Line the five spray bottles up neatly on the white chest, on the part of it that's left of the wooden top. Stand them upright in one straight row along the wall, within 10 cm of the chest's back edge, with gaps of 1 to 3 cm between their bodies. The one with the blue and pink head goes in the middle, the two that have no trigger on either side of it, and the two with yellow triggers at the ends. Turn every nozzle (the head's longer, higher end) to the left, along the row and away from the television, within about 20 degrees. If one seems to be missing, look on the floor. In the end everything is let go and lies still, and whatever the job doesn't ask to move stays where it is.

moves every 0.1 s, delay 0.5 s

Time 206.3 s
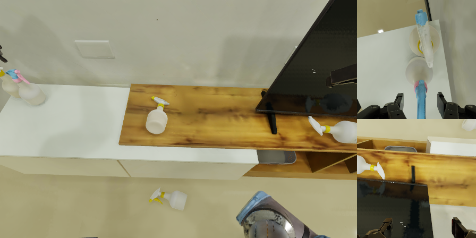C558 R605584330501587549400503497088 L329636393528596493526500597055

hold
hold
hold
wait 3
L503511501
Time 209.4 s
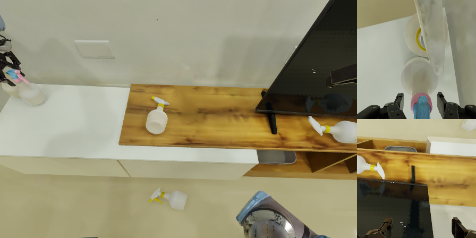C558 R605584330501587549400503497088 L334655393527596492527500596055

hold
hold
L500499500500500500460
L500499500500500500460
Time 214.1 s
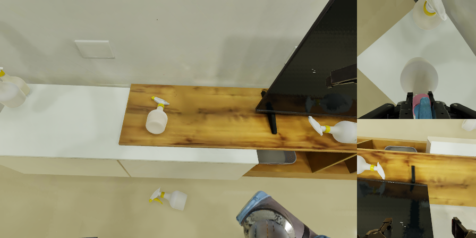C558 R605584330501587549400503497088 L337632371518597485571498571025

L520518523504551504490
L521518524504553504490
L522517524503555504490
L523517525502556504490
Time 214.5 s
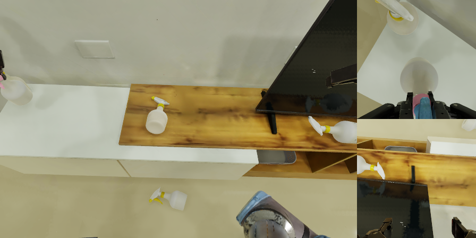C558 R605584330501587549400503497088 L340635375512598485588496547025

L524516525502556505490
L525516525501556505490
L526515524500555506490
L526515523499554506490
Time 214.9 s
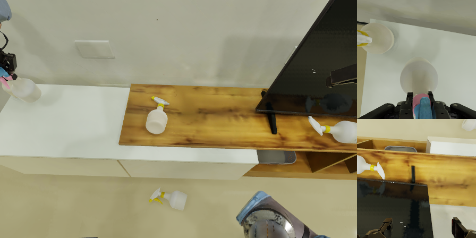C558 R605584330501587549400503497088 L345639381501599487600499501025

L526514523498553506490
L526513522497552506490
L526512521497550506490
L525511519496547507490
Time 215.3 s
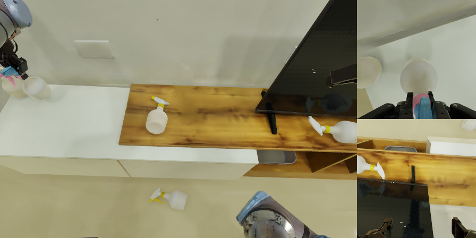C558 R605584330501587549400503497088 L350643388492599490590503456025

L524510517496544507490
L523509516496541507490
L521508514496537506490
L519507513496533506490
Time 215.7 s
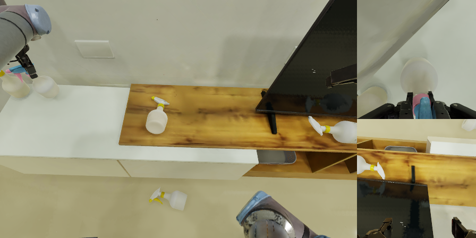C558 R605584330501587549400503497088 L356646393483598494562506422025

L517506511496529505490
L515505509497525504490
L512504507497520503490
L509503505498514503490
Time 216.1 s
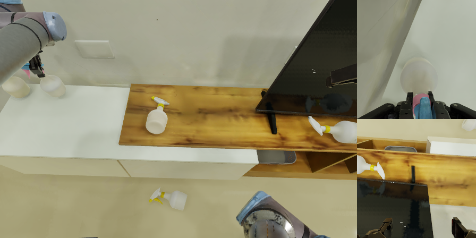C558 R605584330501587549400503497088 L361648397476597499530506405025

L506502503499509502490
L504501501499505501490
L503501500
L502501500
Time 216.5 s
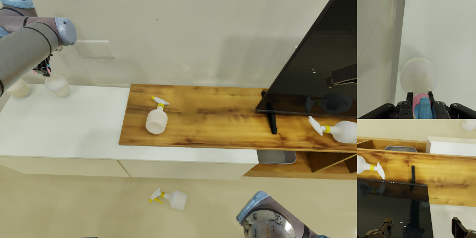C558 R605584330501587549400503497088 L365649400473596502506504400025

L502501500
hold
hold
hold
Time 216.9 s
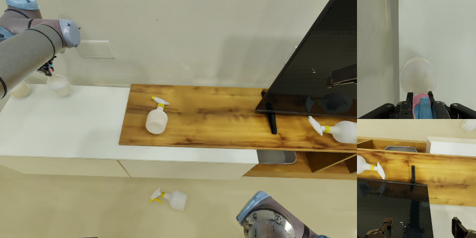C558 R605584330501587549400503497088 L366650401472596503499503400025

hold
hold
hold
L500506500
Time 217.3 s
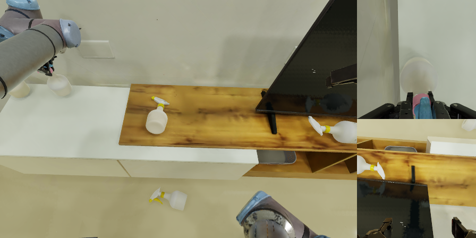C558 R605584330501587549400503497088 L366650401472596503499503400025

L500515501
L500520502
L500518502
L500513501
L500507501
L500504500
L500502500
hold
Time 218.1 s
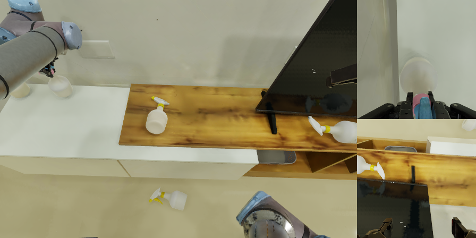C558 R605584330501587549400503497088 L367653401472596503499503400025

hold
hold
hold
hold
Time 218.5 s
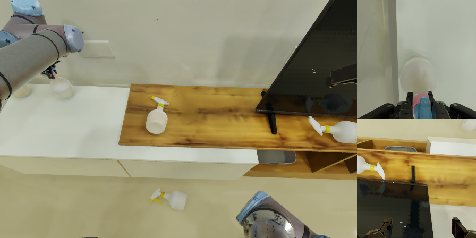C558 R605584330501587549400503497088 L367655401472596503499503400025

L499500500500500501530
L499500500500500501530
L499500500500500501530
L500500500500500501530
L500500500500500500525
L500500500500500500510
hold
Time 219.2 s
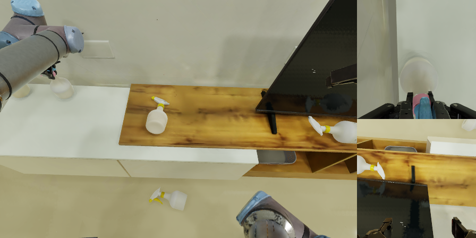C558 R605584330501587549400503497088 L367655401471596503499503400025

hold
hold
hold
hold
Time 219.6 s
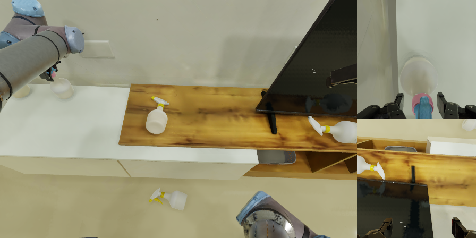C558 R605584330501587549400503497088 L366655401471596503499503400055

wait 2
L507476500
L513453499
L520430498
L525414498
L520430498
L509433482501508501500
L497435467502516502500
L487433453502524504500
L481430443503529504500
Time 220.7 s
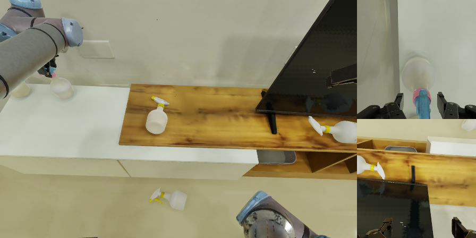C558 R605584330501587549400503497088 L370644401471596503499502400055

L483446454502524504500
L488462467502517503500
L493478481501510502500
L496489490501505501500
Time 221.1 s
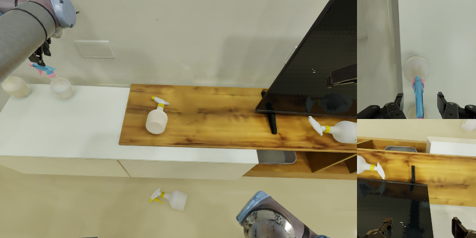C558 R605584330501587549400503497088 L372628396471595506491503400055

L498494495
L498497497
L499498498
hold
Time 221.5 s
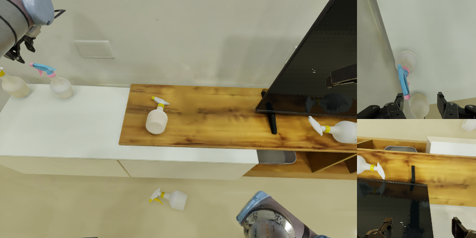C558 R605584330501587549400503497088 L368615386470594513472504404055

hold
hold
hold
hold
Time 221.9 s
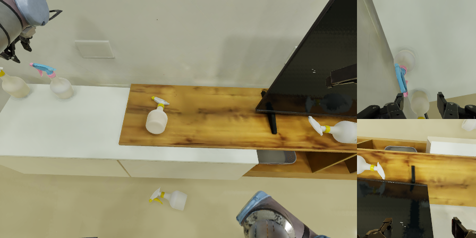C558 R605584330501587549400503497088 L368614385470594514470505405055

R502501501
R508506505500498497500
R517512511499495494500
R529521517499492490500
R540531524498488486500
R550540529497484483500
R558550533496481479500
R565558534495479476500
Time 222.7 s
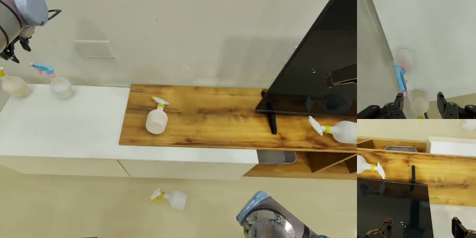C558 R606585331502587549400504497088 L367614385470594514470505405055

R569566534493477474500
R570573532492475472500
R570579528491474470500
R567583523489473469500
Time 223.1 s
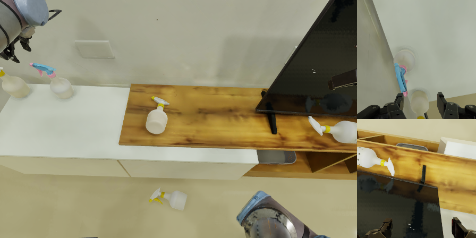C558 R616592337507587548402516486088 L367614385470594514470505405055

R563585518488472468500
R558585511486472469500
R552583505485473469500
R545580498484474470500
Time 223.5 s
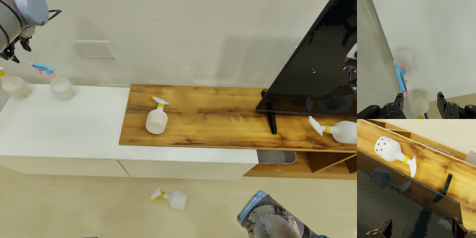C558 R633608345518587546413535466088 L367614385470594514470505405055

R539575492484476472500
R532570488484477473500
R526563484484479475500
R520555482484481478500
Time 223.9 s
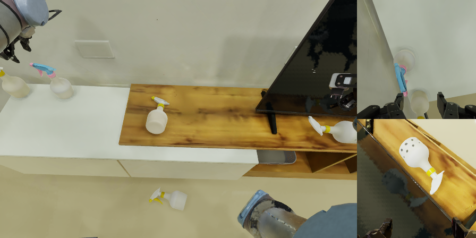C558 R648629350530585543435551444088 L367614385470594514470505405055

R515546481485484481500
R511538482487486484500
R508529484490489487500
R505521488493492491500
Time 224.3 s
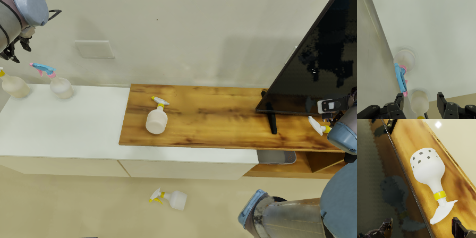C558 R657647348542582539461555426088 L368614385470594514470505405055

R503513492495495494500
R502508495497498496500
R501504497
R500502498
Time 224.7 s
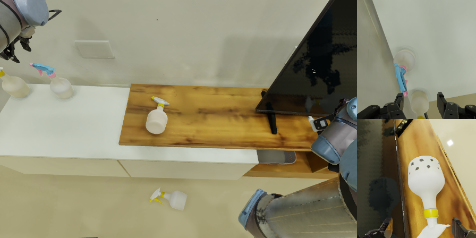C558 R661657344550579536480550416088 L368614385470594514470505405055

hold
hold
hold
hold
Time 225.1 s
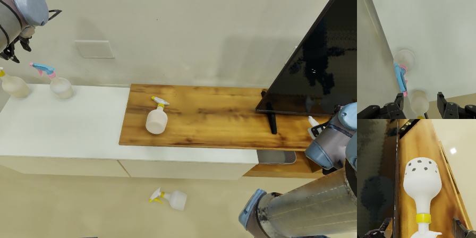C558 R662660342552578535486548413088 L368614385470594514470505405055

hold
hold
R506508505
R517527513
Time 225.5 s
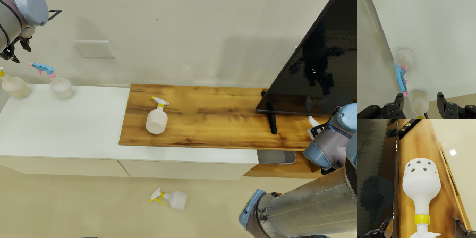C558 R662661342553578534486547413088 L368614385470594514470505405055

R528546519
R530551520
R524542516
R516528510
R509516506
R505507503
R503503501
R503501501
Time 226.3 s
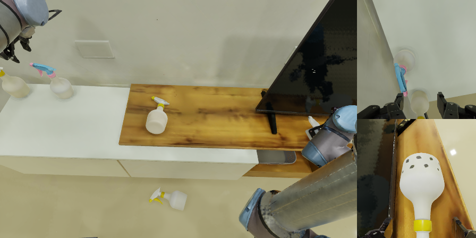C558 R667669346553578534487547413088 L368614385470594514470505405055

R502500500
hold
hold
hold
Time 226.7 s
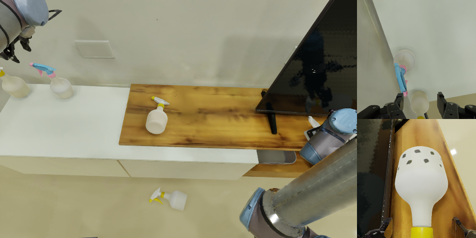C558 R669675347553578534487547413088 L368614385470594514470505405055

hold
hold
R499499500500499500460
R499499500500499500460
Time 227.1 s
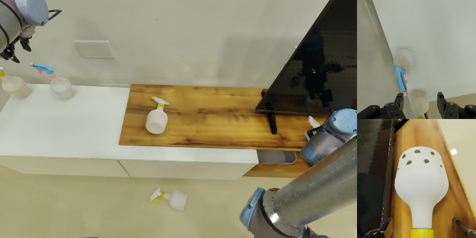C558 R670675347553578534486548413088 L368614385470594514470505405055

R499500500500499500460
hold
R500501500500500500460
R500501500500500500460
R501500500500500500460
R500500500500500500460
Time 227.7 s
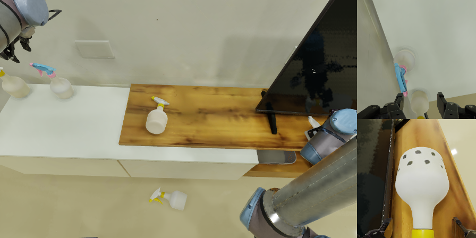C558 R670675348553578535487548413074 L368614385470594514470505405055

R500500500500500500464
R500501500500500500470
R500501500500500500471
R500501500500500500471
